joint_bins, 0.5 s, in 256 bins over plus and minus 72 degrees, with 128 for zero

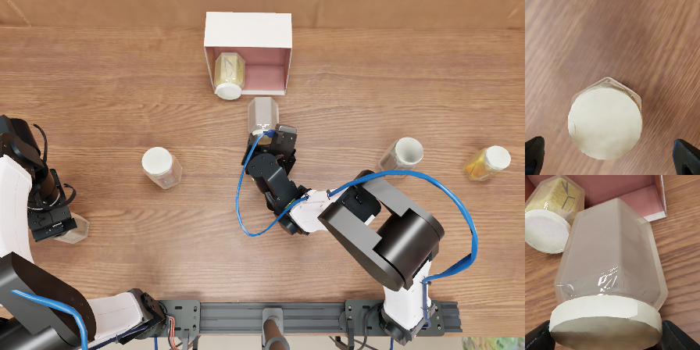R joints 45 120 47 44 31 39, 396 18 42, 89 16 -43, 1 -94 -33, 64. L joints 31 89 63 -63 -20 -87, 198 441 118, -16 30 -94, 88 48 0, 81. Camera 63 35 791, 31 -2 -95, 0 -100 2

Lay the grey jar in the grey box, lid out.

128 128 128 128 127 128 65 128 128 128 128 128 128 218
